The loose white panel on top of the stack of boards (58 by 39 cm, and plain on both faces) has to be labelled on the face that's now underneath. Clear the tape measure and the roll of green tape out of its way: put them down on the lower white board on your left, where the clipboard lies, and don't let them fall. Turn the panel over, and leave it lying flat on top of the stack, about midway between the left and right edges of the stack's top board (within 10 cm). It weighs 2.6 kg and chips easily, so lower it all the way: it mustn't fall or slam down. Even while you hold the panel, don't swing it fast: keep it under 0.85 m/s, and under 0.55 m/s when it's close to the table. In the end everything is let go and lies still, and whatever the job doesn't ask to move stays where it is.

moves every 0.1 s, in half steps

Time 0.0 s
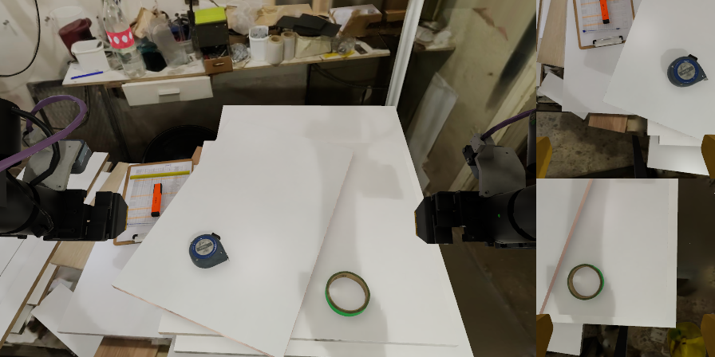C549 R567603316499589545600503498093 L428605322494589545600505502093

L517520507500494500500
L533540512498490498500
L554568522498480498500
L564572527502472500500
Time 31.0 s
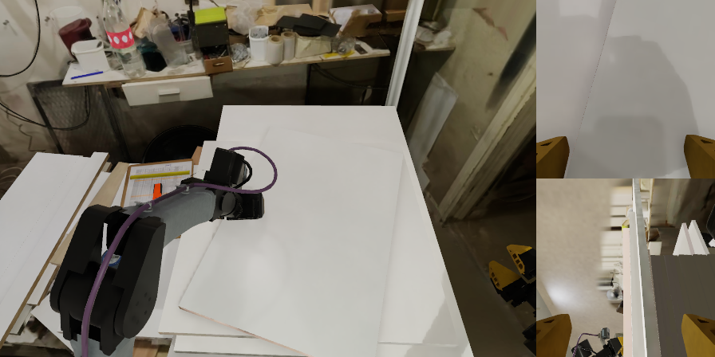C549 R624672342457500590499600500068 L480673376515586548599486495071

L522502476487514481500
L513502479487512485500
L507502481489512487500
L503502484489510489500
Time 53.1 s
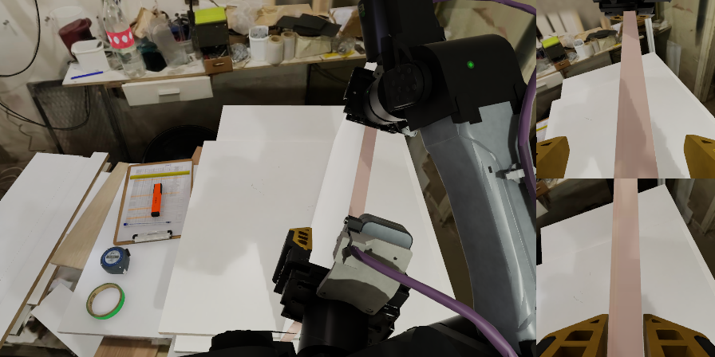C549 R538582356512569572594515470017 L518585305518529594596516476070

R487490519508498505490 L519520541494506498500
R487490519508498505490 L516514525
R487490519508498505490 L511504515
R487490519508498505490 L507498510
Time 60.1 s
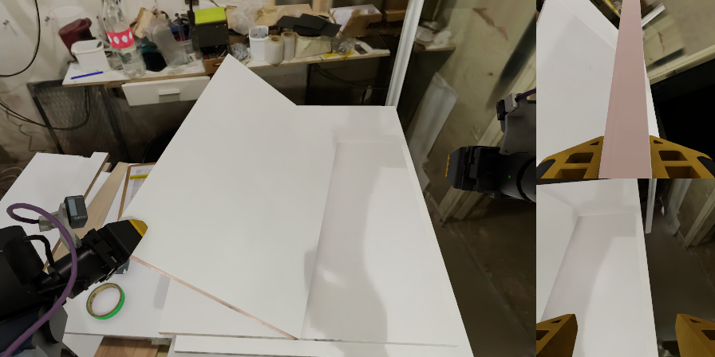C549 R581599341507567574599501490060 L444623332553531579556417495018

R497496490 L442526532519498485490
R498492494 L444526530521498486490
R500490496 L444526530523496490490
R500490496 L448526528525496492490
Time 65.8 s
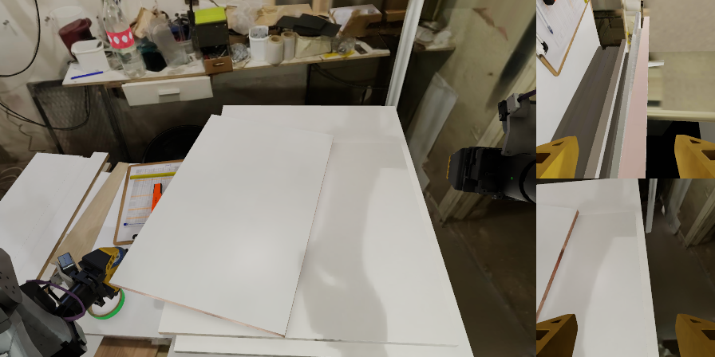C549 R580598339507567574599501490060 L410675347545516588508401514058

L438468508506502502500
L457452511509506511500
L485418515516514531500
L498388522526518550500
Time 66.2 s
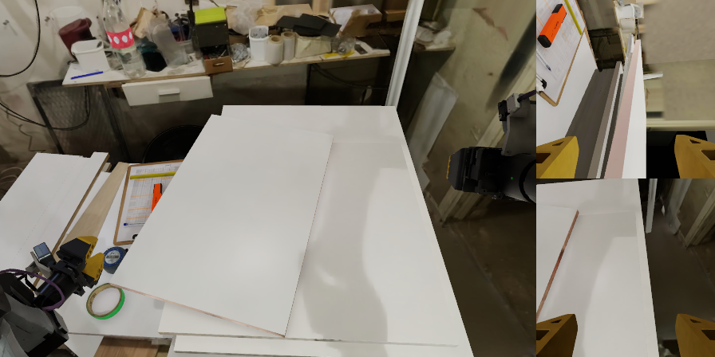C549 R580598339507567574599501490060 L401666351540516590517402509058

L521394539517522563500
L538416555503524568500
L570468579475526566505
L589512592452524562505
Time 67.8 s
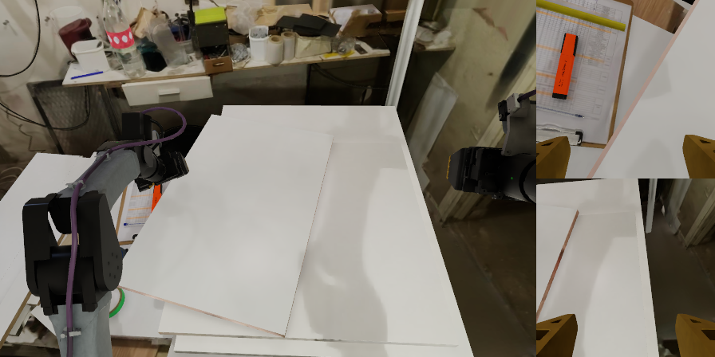C549 R580598339507567574599501490060 L431667398501586550593481531069

L510558495493506488500
L510552497495508488500
L512552495493508488500
L512552495493508486500
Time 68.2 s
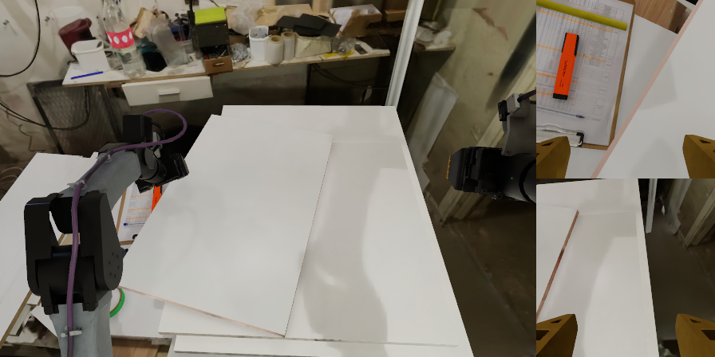C549 R580598339507567574599501490060 L430669398500586550593481531069

L512546495493506488500
L512532495495506488500
L512512497499506490500
L512496503501504492500
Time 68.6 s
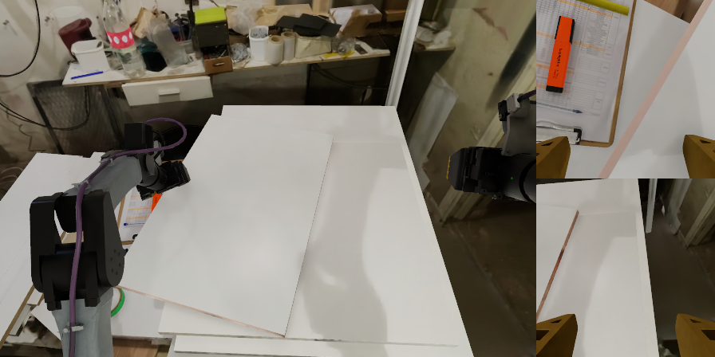C549 R580598339507567574599501490060 L431675397504588547593479531069

L508492503502504496500
L506494502
L502494502
L500494502
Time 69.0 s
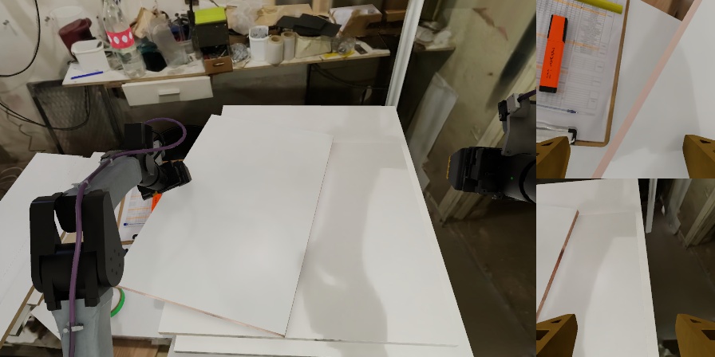C549 R580598339507567574599501490060 L432674397507588548593477529069

L500494502
L498494502
L500494502
L500494502
L500494502
L498494502
L498494502
L500496500
L500498500
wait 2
L516500493500502500500
L531500486500506500500
L543502479498508500500
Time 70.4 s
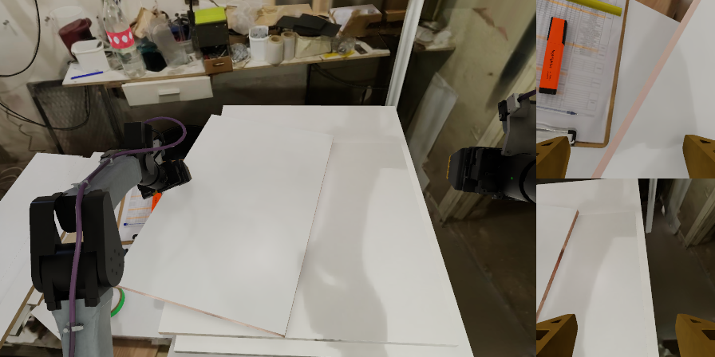C549 R580598339507567574599501490060 L432674397507588548593477529069

L552500474500510500500
L562492473502512500500
L566494469500514500500
L570494467500516498500
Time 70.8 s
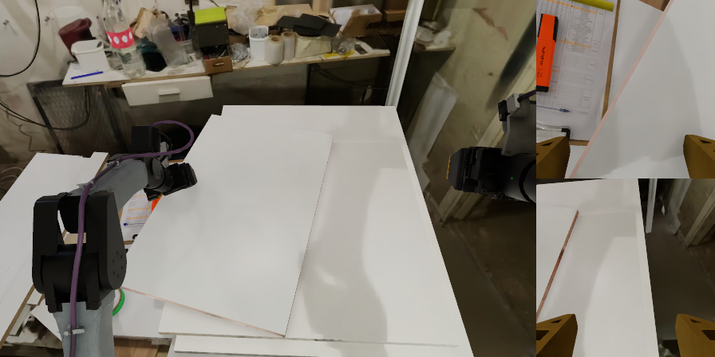C549 R580598339507567574599501490060 L435675396506587549594479526070

L583494460496518496500
L599494455496520494500
L613496450493522492500
L624496445491526489500
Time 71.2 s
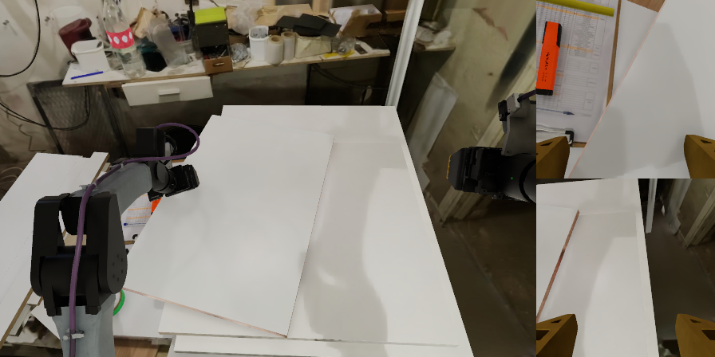C549 R580598339507567574599501490060 L437674395502586552596484524070

L636498444489528485500
L642500442489530483500
L644502439489530481500
L648502439488532479500
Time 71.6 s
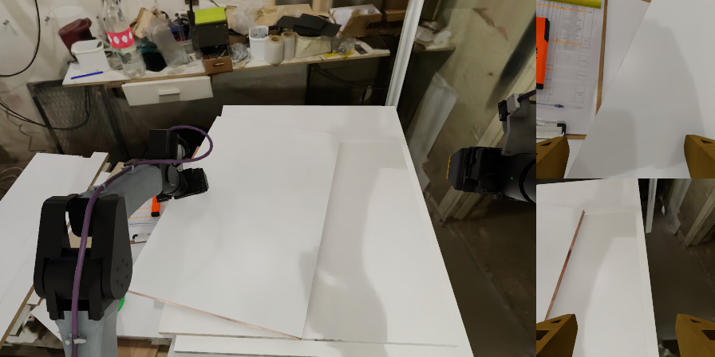C549 R580598339507567574599501490060 L443674392501586551597487520071

L634502444488528477500
L634504444488528477500
L636504442488528475500
L640504440488530475500
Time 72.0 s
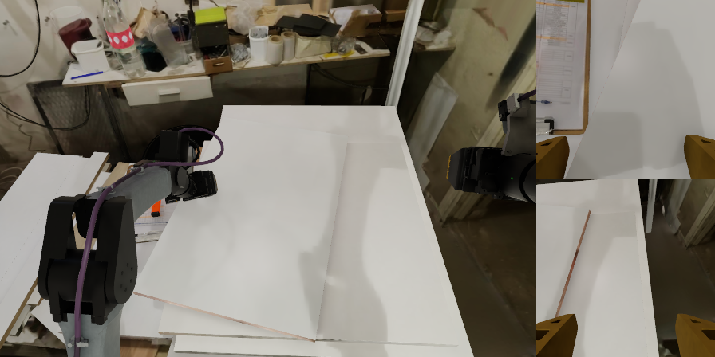C549 R580598339507567574599501490060 L449673391502586550598488516071

L632504442488528475500
L638504440488530475500
L642504438488530475500
L632504440488528475500
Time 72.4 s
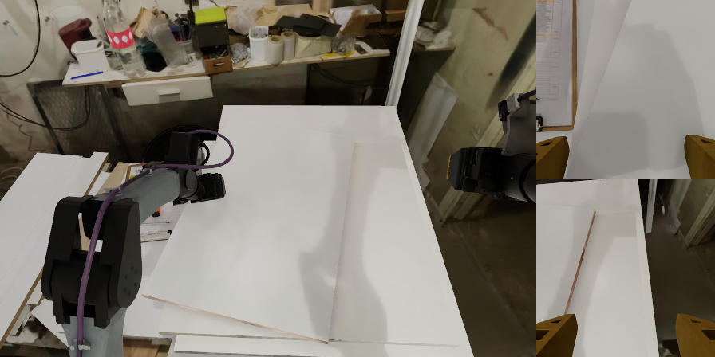C549 R580598339507567574599501490060 L455673389504587550599489512071

L636504438488530473500
L640506438488530473500
L644504433488532473500
L634506438488530473500
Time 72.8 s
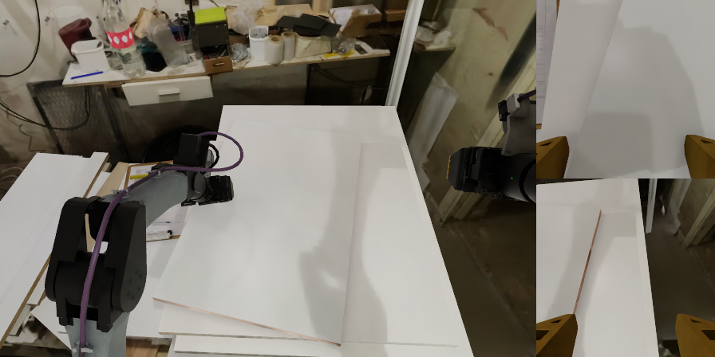C549 R580598339507567574599501490060 L460673387505587550599489508071

L640506436488530473500
L644506433488532473500
L630506436488528475500
L634506434486530475500
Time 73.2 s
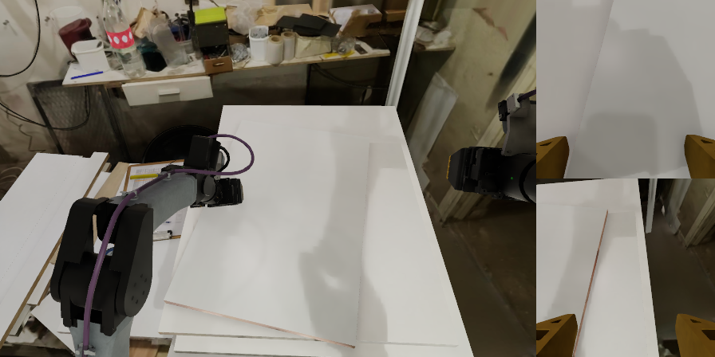C549 R580598339507567574599501490060 L467673385508587549599489504071

L637506432486530475500
L641506430486532475500
L629506432486530475500
L616506435486528475500
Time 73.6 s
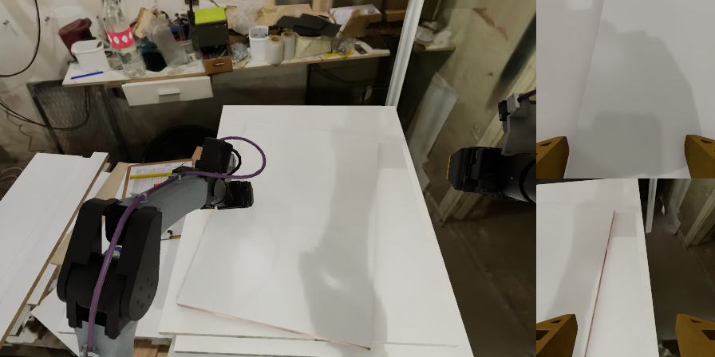C549 R580598339507567574599501490060 L472673384510587549599489500071

L600506441486524475500
L565504453486518477500
L533502463486514477500
L508496473486512477500
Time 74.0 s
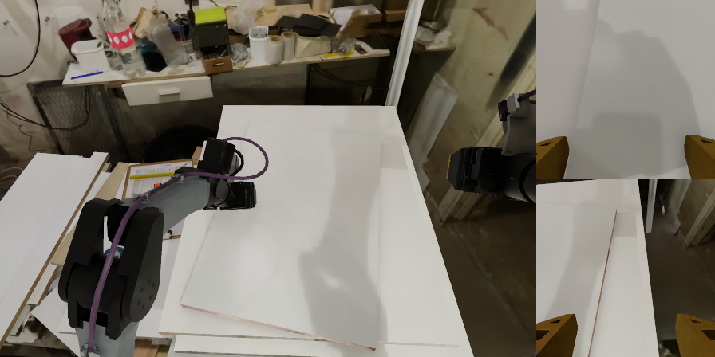C549 R580598339507567574599501490060 L475673383513587548599486498071

L483490483488508477500
L463486493489504483500
L466442496493502488500
L468398504497500492500
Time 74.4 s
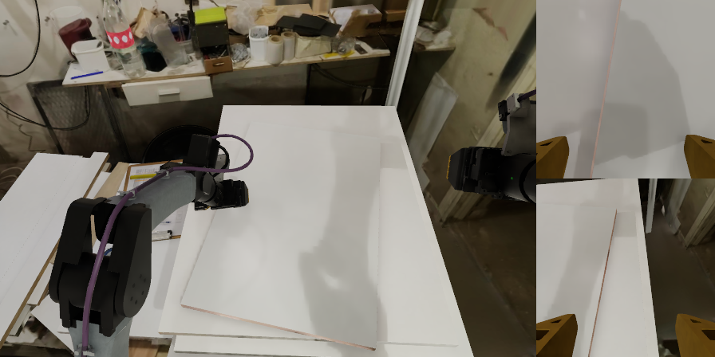C549 R580598339507567574599501490060 L470671382519588543598480498071

L475370488502500498500
L473358466502502504500
L455368429503500514500
L436374412506496522500
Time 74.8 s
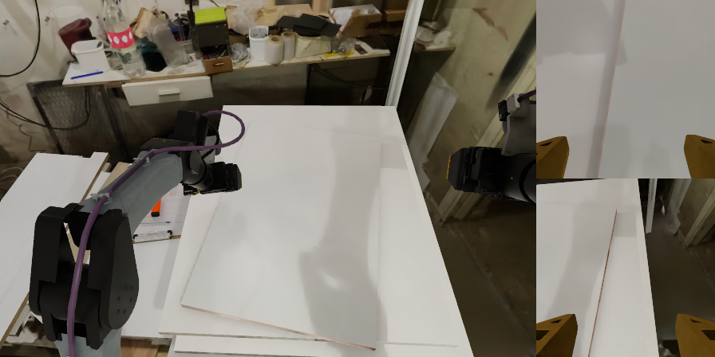C549 R580598339507567574599501490060 L467654380518588544598482497071

L421390401506492530500
L410414392505490536500
L417440402500490534500
L423456411498490532500
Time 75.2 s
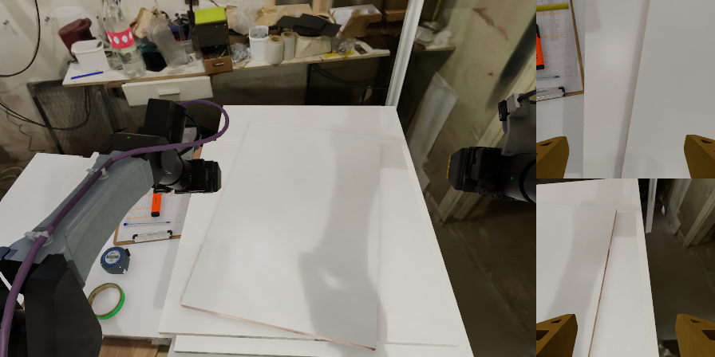C549 R580598339507567574599501490060 L456638367505587549600495499071

L443474438498492524500
L461490459497494516500
L474500472497496510500
L480504477498496506500
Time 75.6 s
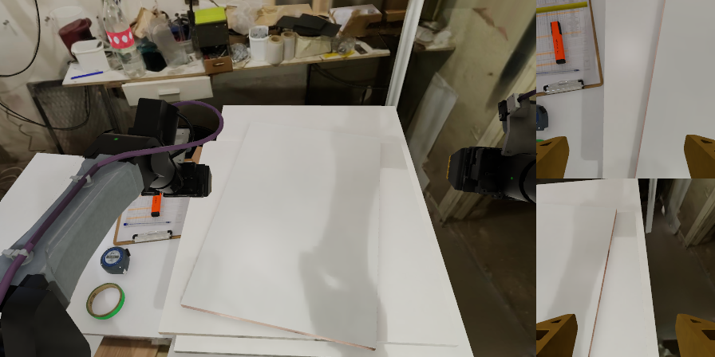C549 R580598339507567574599501490060 L452636363499587548600501500071

L482502479498496506500
L482500479
L487492487
L491488491
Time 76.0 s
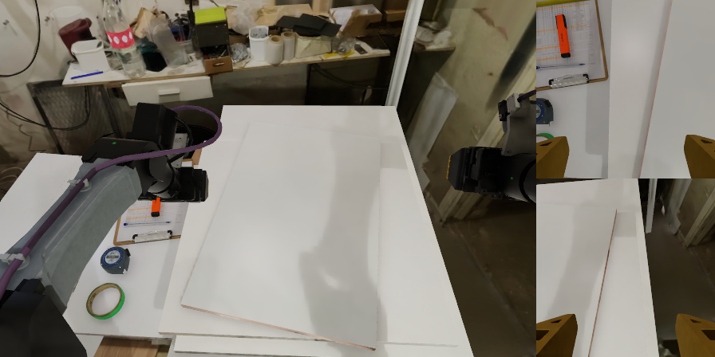C549 R580598339507567574599501490060 L450636361496588547600504501071

L496492496
hold
L500506500
L500504500
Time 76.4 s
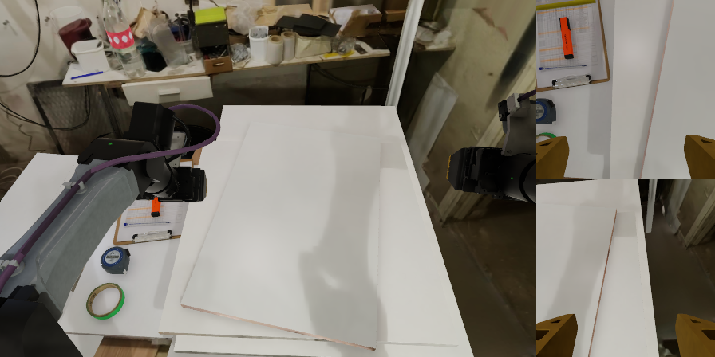C549 R580598339507567574599501490060 L450635361496587548600504502071

hold
hold
hold
hold
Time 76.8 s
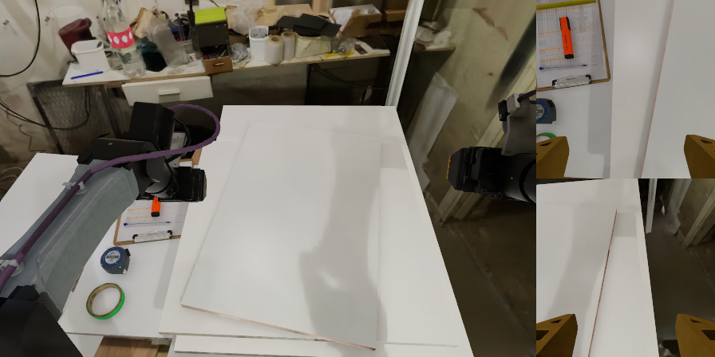C549 R580598339507567574599501490060 L450635361496587548600504502071

hold
hold
hold
hold
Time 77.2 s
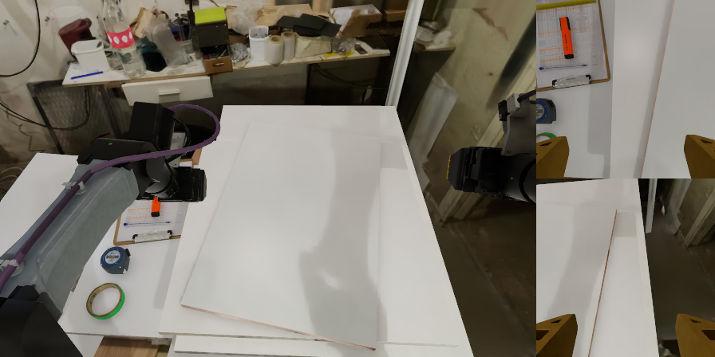C549 R580598339507567574599501490060 L450635361496587548600504502071

hold
hold
hold
hold
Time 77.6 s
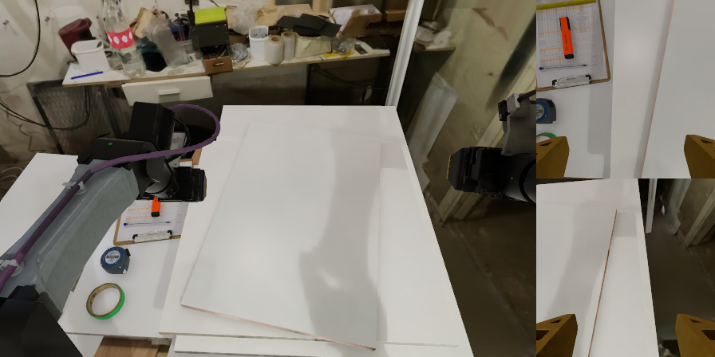C549 R580598339507567574599501490060 L450635361496587548600504502071

done
